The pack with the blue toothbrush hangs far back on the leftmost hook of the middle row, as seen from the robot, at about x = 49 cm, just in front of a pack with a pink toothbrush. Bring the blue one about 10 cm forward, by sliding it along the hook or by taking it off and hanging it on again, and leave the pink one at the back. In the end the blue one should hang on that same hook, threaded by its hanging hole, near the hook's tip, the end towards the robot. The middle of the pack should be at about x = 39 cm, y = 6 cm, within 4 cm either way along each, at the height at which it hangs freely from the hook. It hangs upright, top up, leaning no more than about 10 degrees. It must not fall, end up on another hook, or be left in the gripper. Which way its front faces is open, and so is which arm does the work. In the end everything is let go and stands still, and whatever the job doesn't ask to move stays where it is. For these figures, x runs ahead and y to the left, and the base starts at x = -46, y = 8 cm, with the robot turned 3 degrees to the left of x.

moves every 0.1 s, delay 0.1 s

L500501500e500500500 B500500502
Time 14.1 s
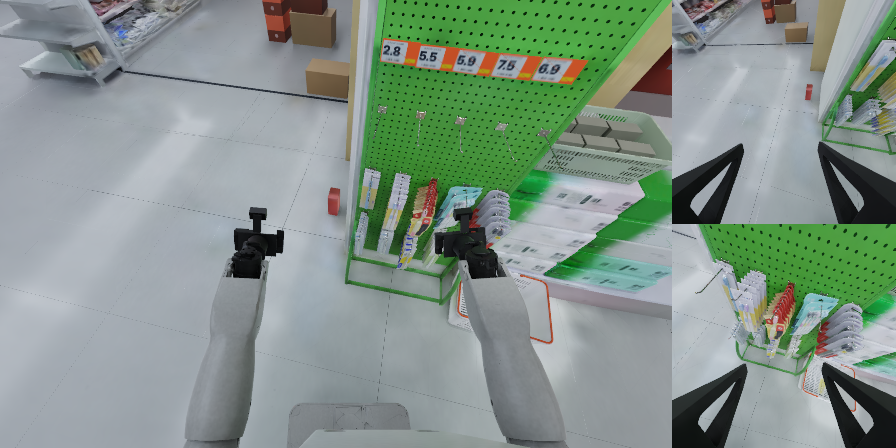C556 R589678364509559580598483502090e580652211 L443679364493559580599513500089e451652211 E500555

R501497501 L497507500501499500500e501500499
R501497501 L494514501503498500500e502500498
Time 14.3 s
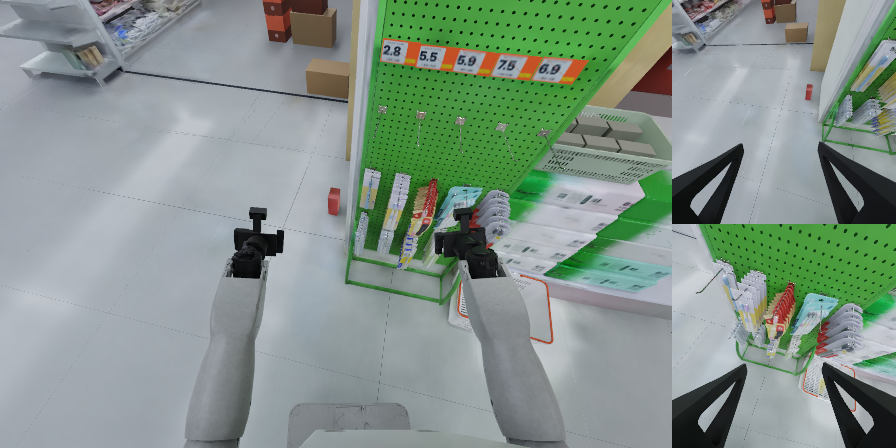C556 R589678364509559580598483502090e580652211 L444678364493558581599513500089e451652212 E500555

R501498501 L492522501503498501500e503500497
L491530499504497501500e505500496
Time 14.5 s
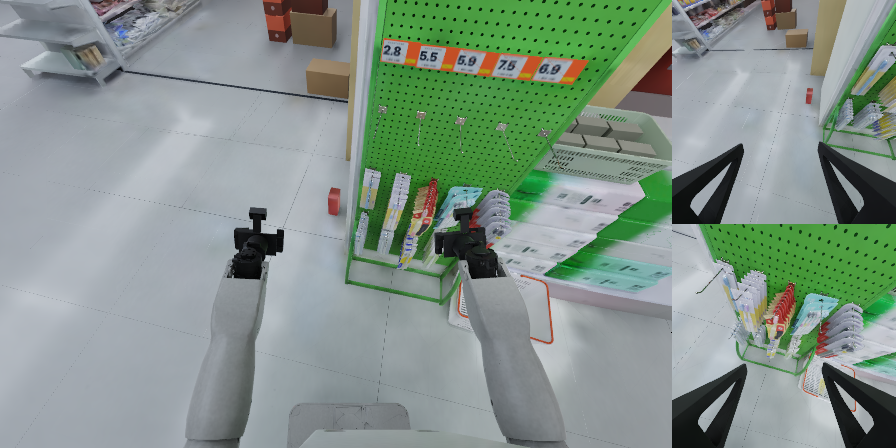C556 R589678364509559580598483502090e580652211 L443680365493555583599513500089e451652212 E500555

L489534498505496501500e506500496
L488539495506495501500e507500495
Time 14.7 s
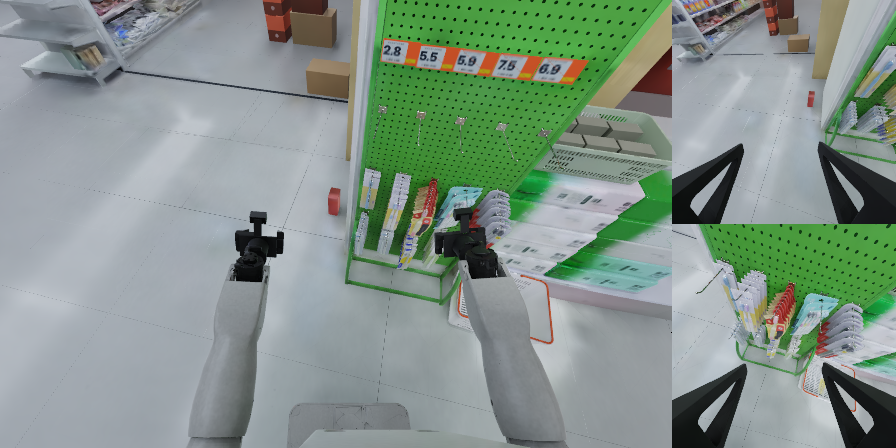C556 R589678364509559580598483502090e580652211 L441685367490550586599513503089e453652211 E500555

L488544491506495501500e508500493
L487547486507495501500e509500493
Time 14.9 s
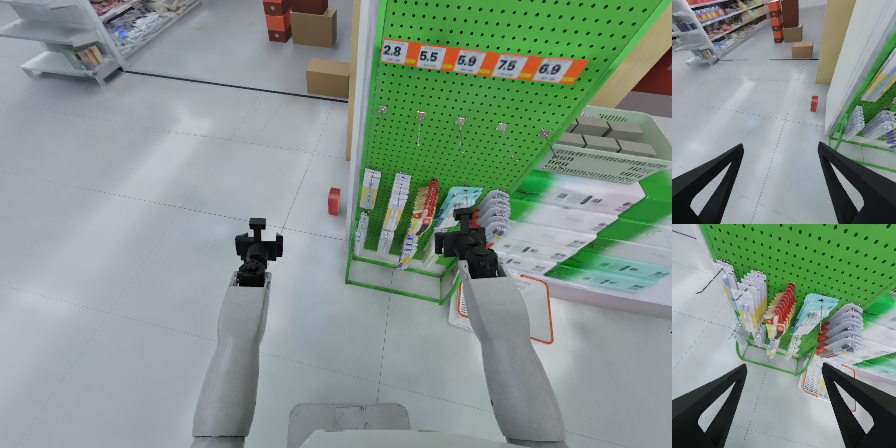C556 R589678364509559580598483502090e580652211 L439691367487544589599514507089e454653211 E500555

L488548482508494500500e509500492
L489549478508494500500e509500492
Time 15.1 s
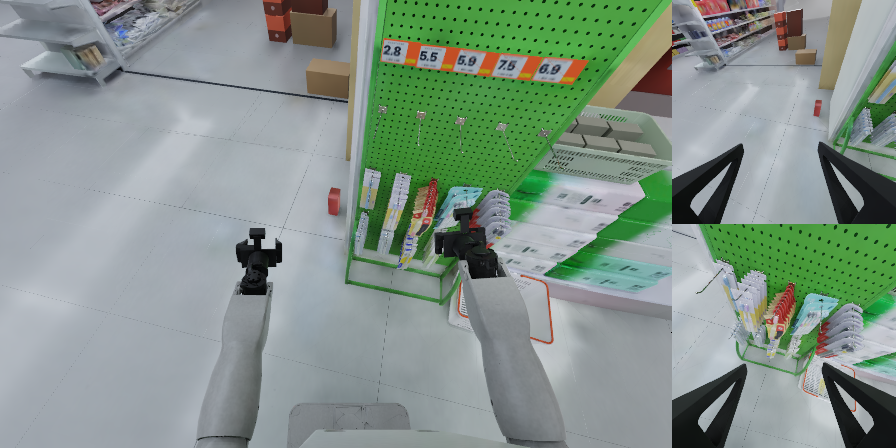C556 R589678364509559580598483502090e580652211 L437697365485539591599514510089e455653210 E500555

L491550473508494500500e509500493
L491549468508493500500e510500493
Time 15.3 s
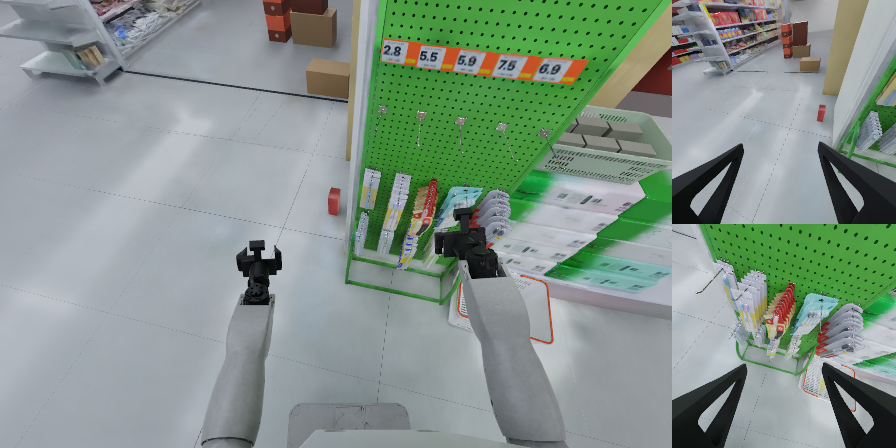C556 R589678364509559580598483502090e580652211 L435706361481530593598513516089e457653209 E500555

L492548463508493500500e510500493
L494546459508494500500e510500493
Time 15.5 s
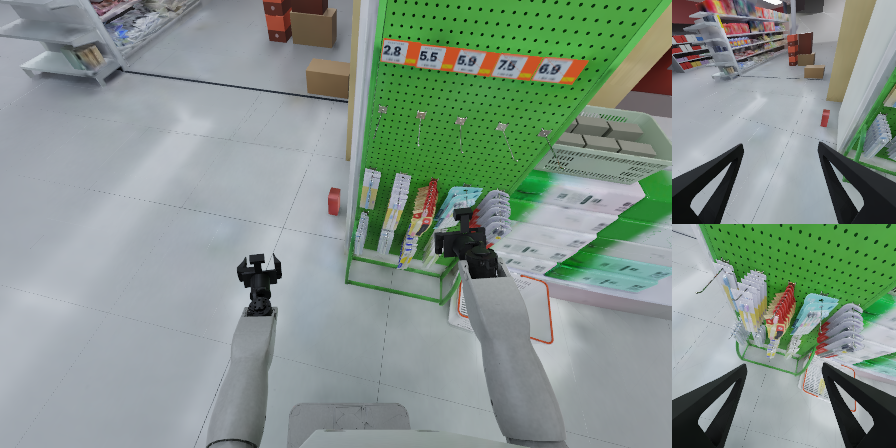C556 R589678364509559580598483502090e580652211 L434714356477523594597511521089e459653208 E500555

L495543456508494500500e510500493
L497540454508494500500e509500493
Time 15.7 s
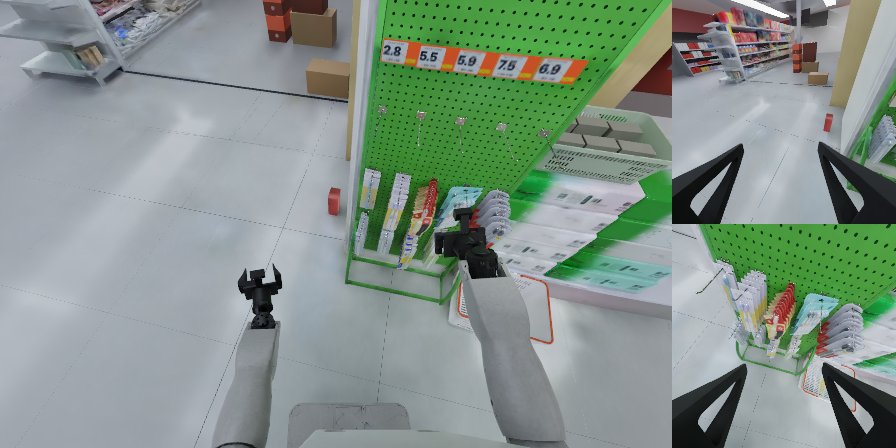C556 R589678364509559580598483502090e580652211 L433721348473516595596509525089e461653207 E500555

L499536453507494500500e509499493
L500532453506494499500e508499493
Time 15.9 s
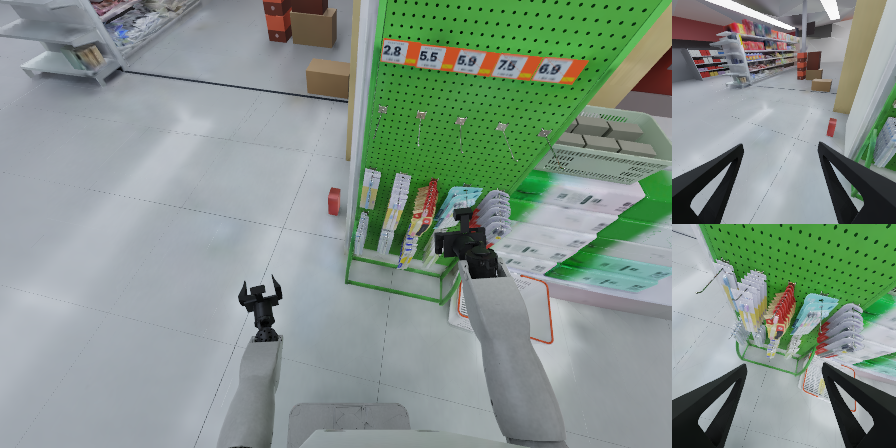C556 R589678364509559580598483502090e580652211 L432725342471511595595508529089e462653206 E500555

L500528454506494499500e508499493
L500524457505495499500e507499494
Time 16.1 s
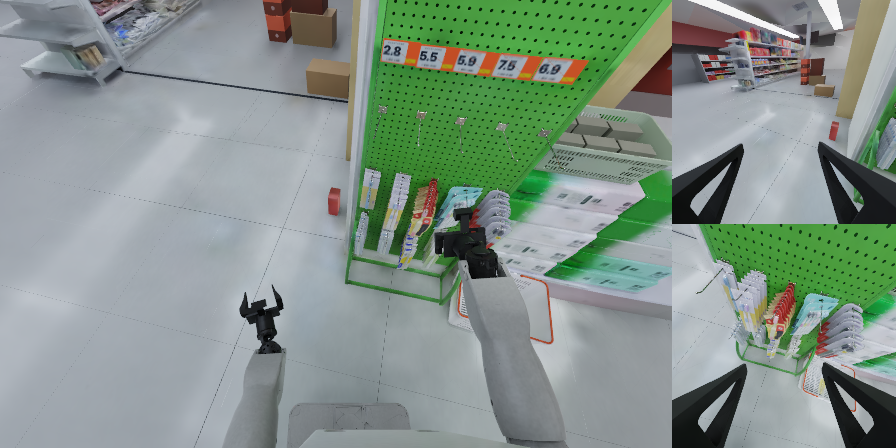C556 R589678364509559580598483502090e580652211 L433730335467506594594506532089e463653206 E500555

L500521461504496499500e506499495
L500517467503497499500e504499495
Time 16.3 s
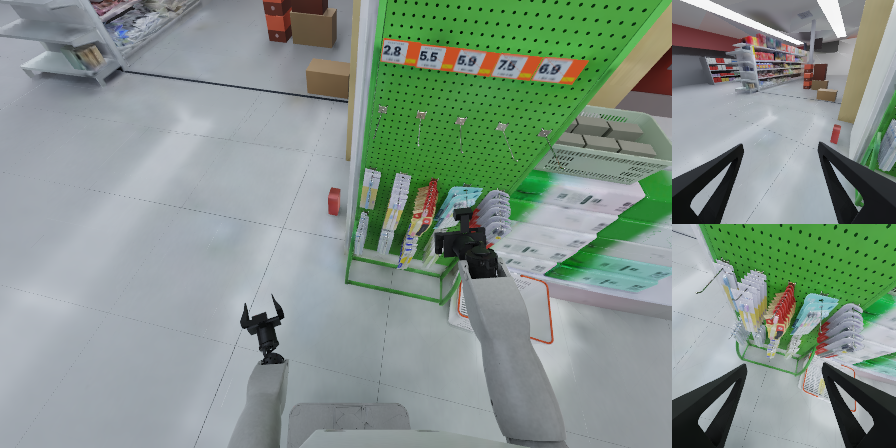C556 R589678364509559580598483502090e580652211 L433734326464500593593503536089e465652205 E500555

L500513474501497499500e503500496
L499509482e502500497
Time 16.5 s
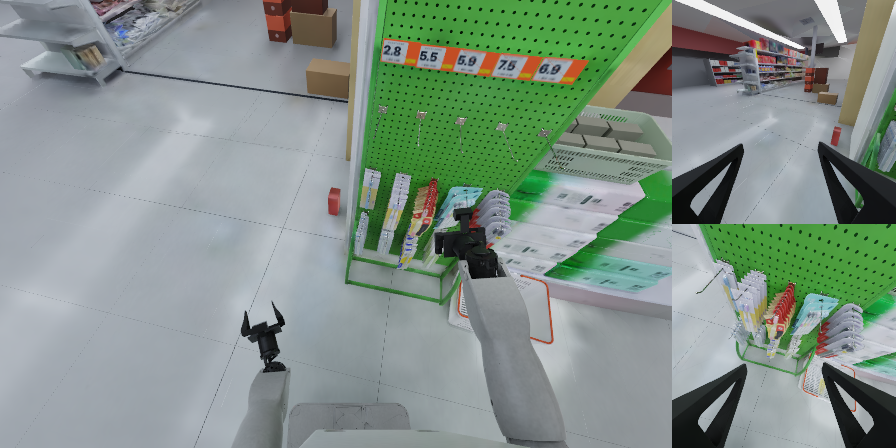C556 R589678364509559580598483502090e580652211 L433736322463499593593502537089e466652204 E500555

L499507489e501500498
L498505493
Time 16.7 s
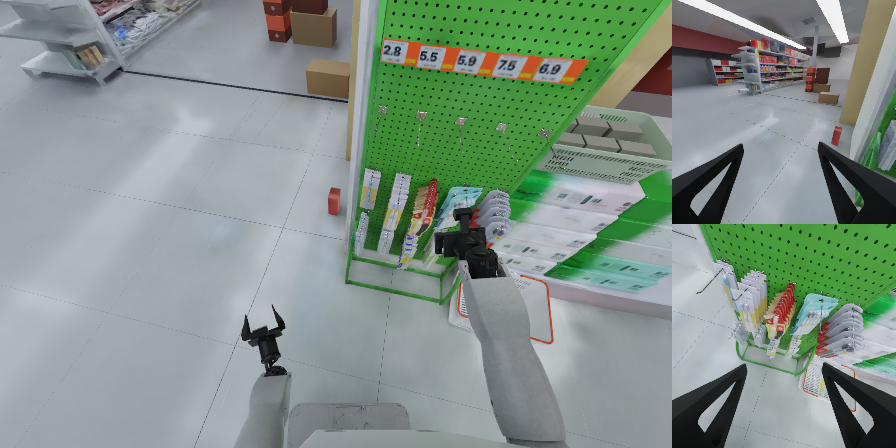C556 R589678364509559580598483502090e580652211 L434737320463499593593502537089e466652204 E500555

L497504495
L497504495
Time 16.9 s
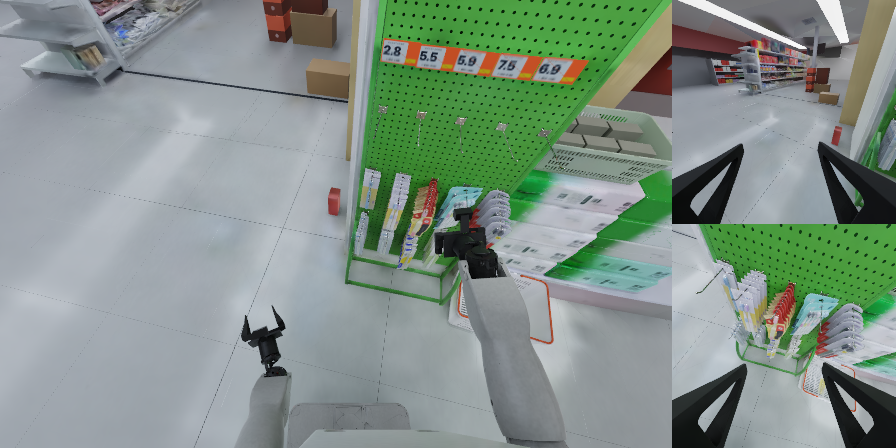C556 R589678364509559580598483502090e580652211 L434737320463499593593502537089e466652203 E500555

L497504495
L499503496
L499502497
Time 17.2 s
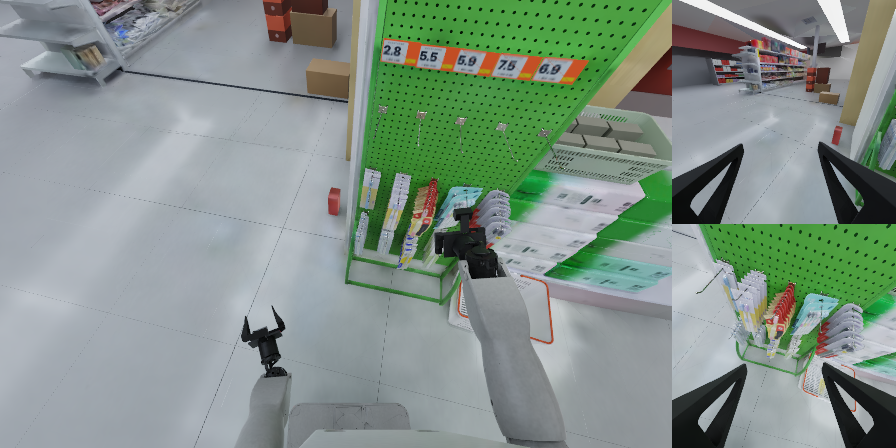C556 R589678364509559580598483502090e580652211 L433737320463499593593502537089e466652203 E500555

L499501498
L499501498
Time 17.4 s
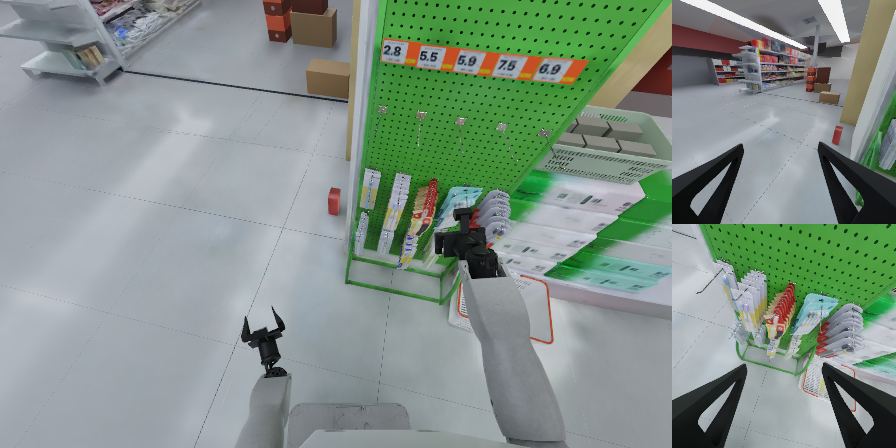C556 R589678364509559580598483502090e580652211 L433737319462500593593502538089e466652203 E500555

hold
hold
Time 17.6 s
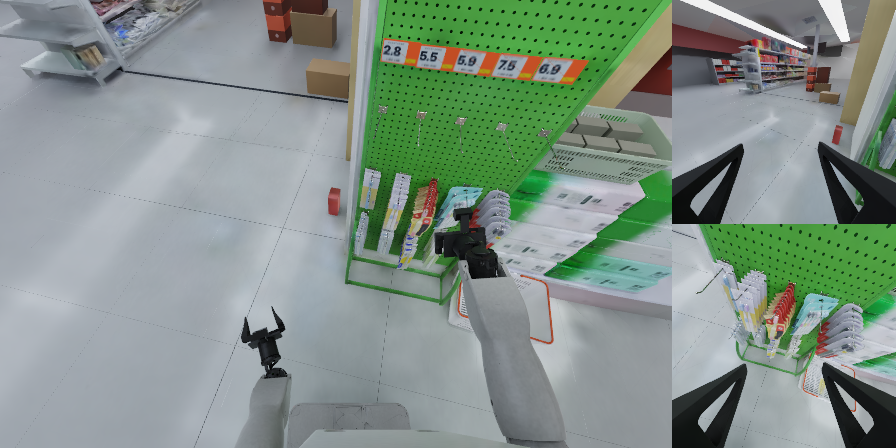C556 R589678364509559580598483502090e580652211 L433737319462500593593502538089e466652203 E500555

B505501494
B510502489
B515503484
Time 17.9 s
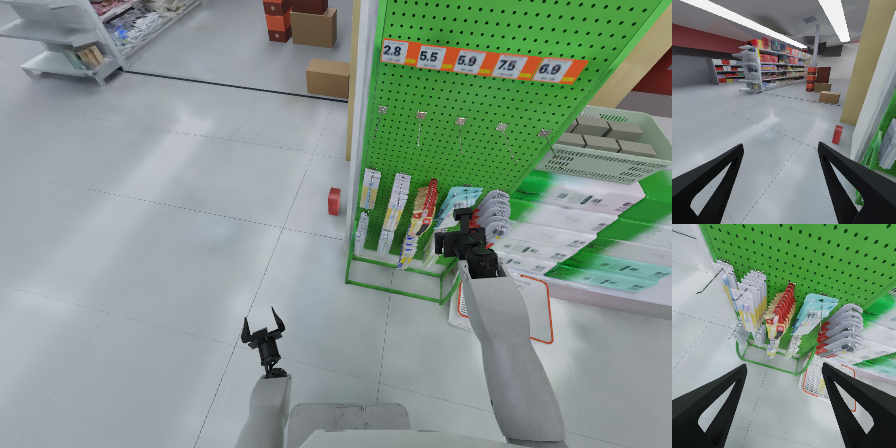C556 R589678364509559580598483502090e580652211 L433738319462500593593502538089e466652203 E500555

B518503482
B519504481
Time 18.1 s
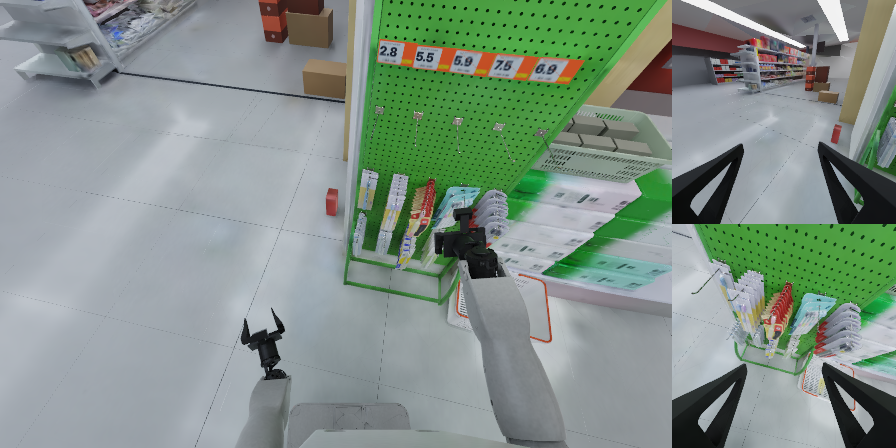C556 R589678364509559580598483502090e580652211 L433738318462500593593502538089e466652203 E500555

L500499502 B520504481
B520504481
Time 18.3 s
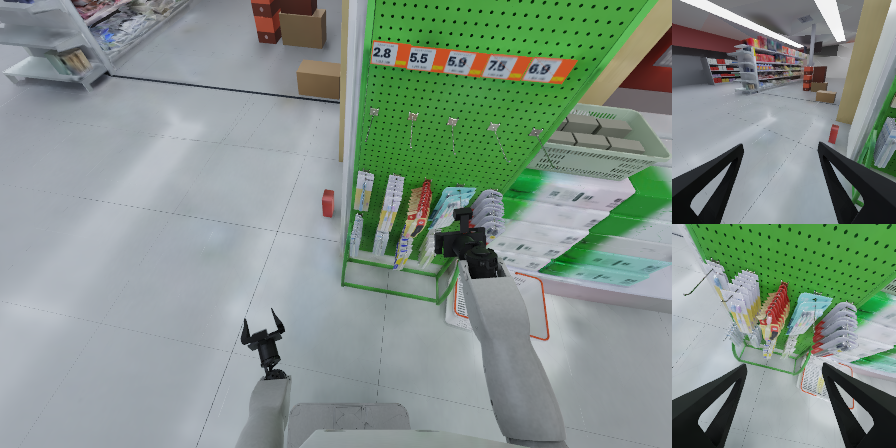C556 R589678364509559580598483502090e580652211 L433738318462500593593502538089e466652203 E500555

B520505481
B520505481
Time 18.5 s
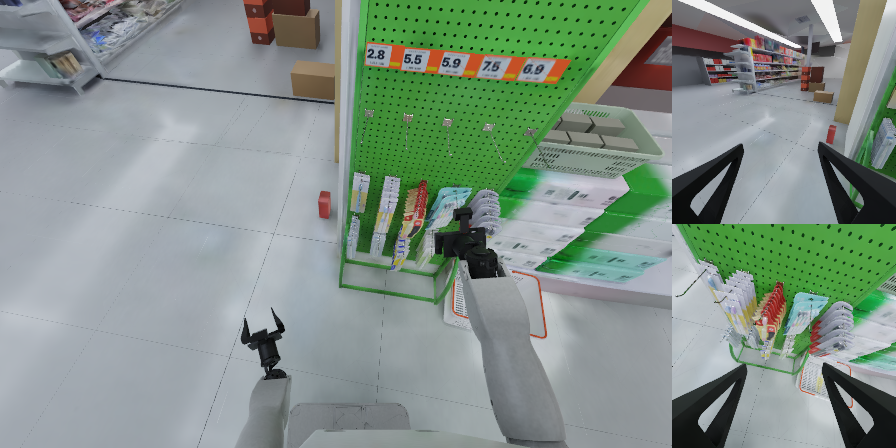C556 R589678364509559580598483502090e580652211 L433738318462500593593502538089e466652203 E500555

B519505481
B519505480
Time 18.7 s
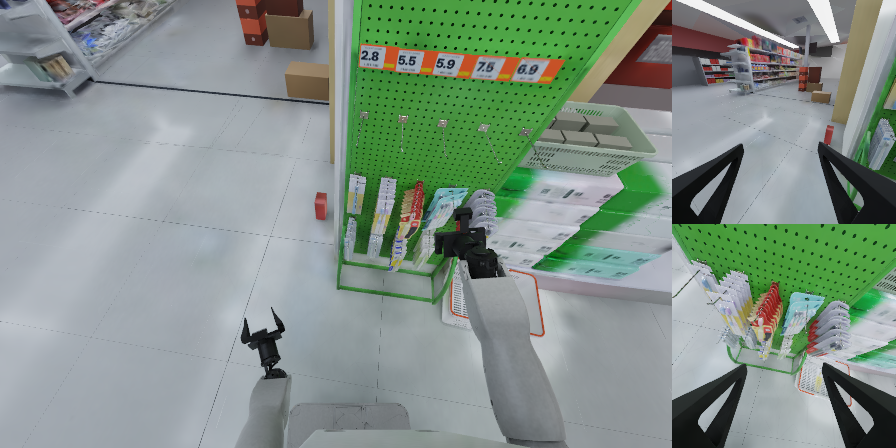C556 R589678364509559580598483502090e580652211 L433738319462500593593502538089e466652203 E500555

B519504480
B519504481
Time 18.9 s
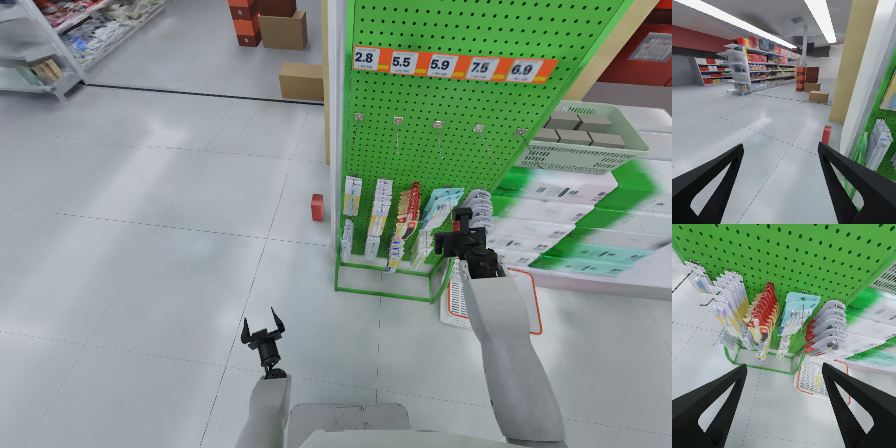C556 R589678364509559580598483502090e580652211 L433738319462500593593502538089e466652203 E500555

B520504481
B520504481
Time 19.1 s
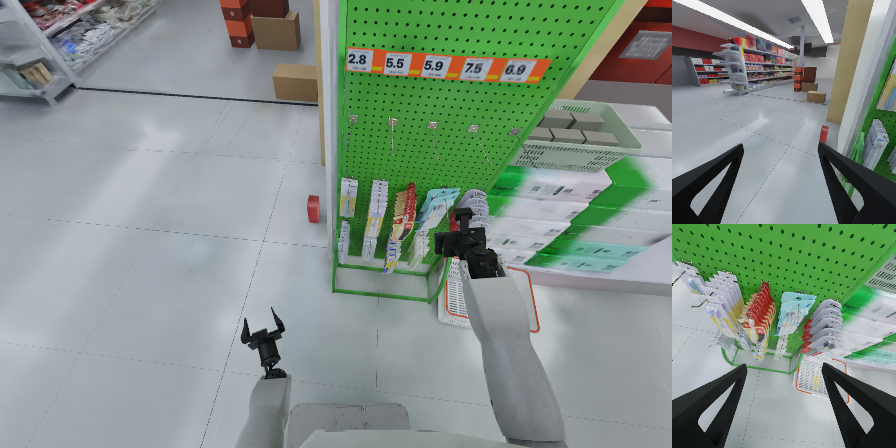C556 R589678364509559580598483502090e580652211 L433738319462500593593502538089e466652203 E500555

B520505481
B520505481
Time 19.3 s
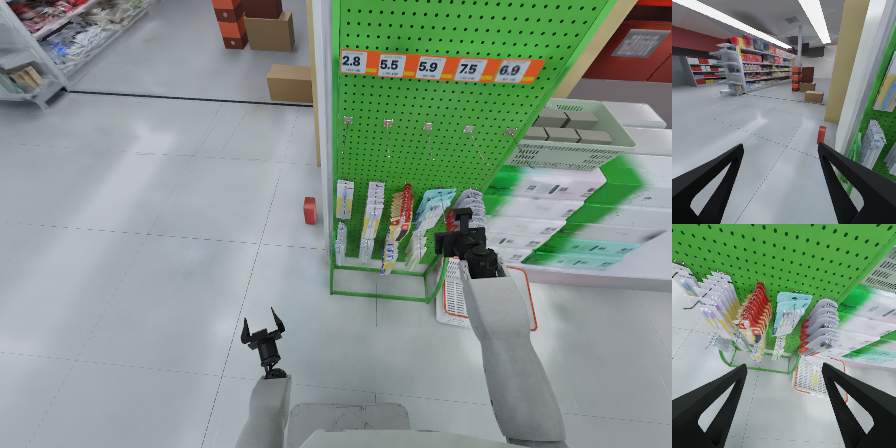C556 R589678364509559580598483502090e580652211 L433738319462500593593502538089e466652203 E500555

B519505481
B519505481
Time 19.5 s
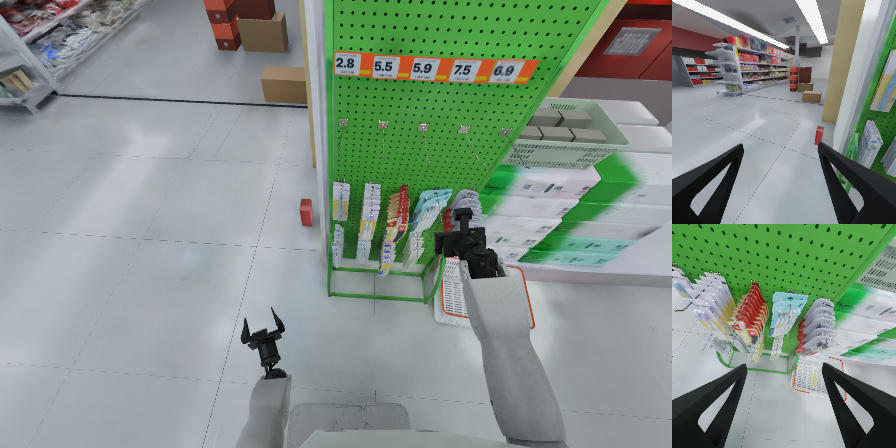C556 R589678364509559580598483502090e580652211 L433738319462500593593502538089e466652203 E500555

B519504481
B519504481
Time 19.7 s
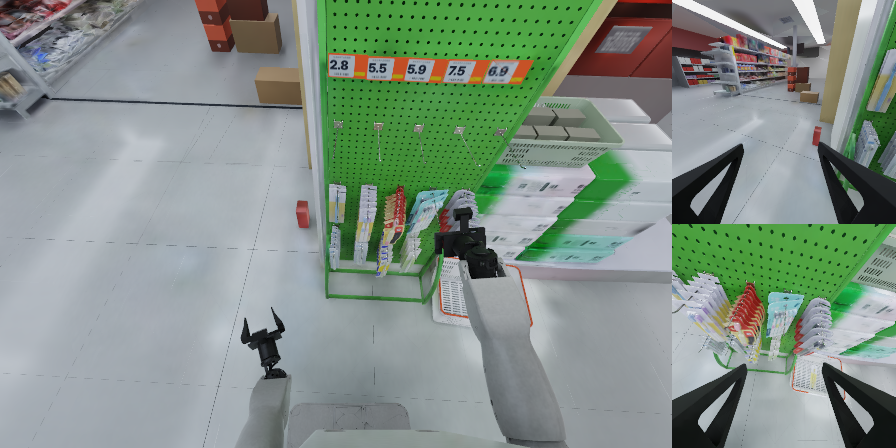C556 R589678364509559580598483502090e580652211 L433738319462500593593502538089e466652203 E500555

B520504481
B520504481
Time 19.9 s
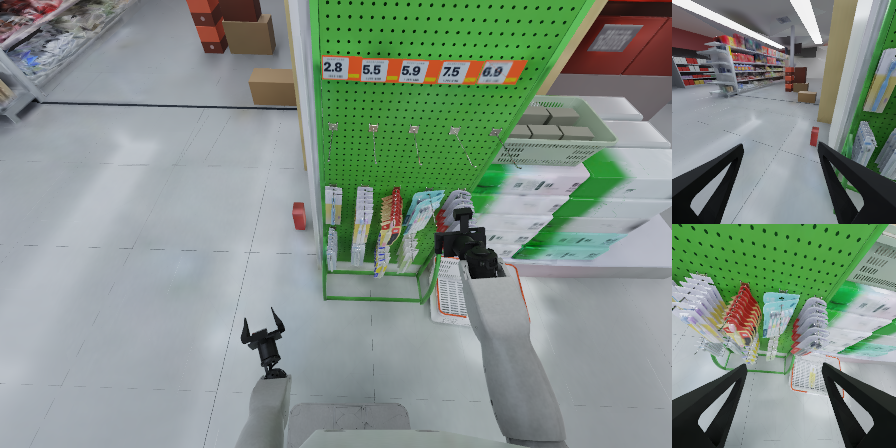C556 R589678364509559580598483502090e580652211 L433738319462500593593502538089e466652203 E500555

B520504481
B520504481
